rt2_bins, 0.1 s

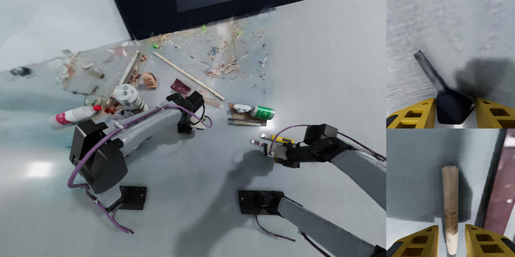R 189 -408 22, -1 1 -100, 98 -22 -2, 21. L 327 38 13, -1 0 -100, -100 -4 1, 35. Camera 160 -15 571, 28 3 -96, 3 -100 -2

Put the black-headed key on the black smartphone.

0 128 128 136 128 128 128 198 128 128 136 128 128 128 172
